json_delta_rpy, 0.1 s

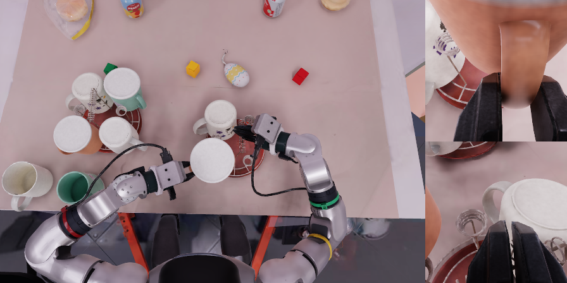R 346 -89 171, 39 82 -41, 91 -42 2, 4. L 253 20 162, 33 -84 -43, -94 -31 -11, 16. Camera 137 -5 853, 26 -3 -97, -2 -100 2

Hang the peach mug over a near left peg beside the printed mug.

{"left": {"position": {"x": 0.3, "y": -0.7, "z": -2.8}, "grip": 0.00}}
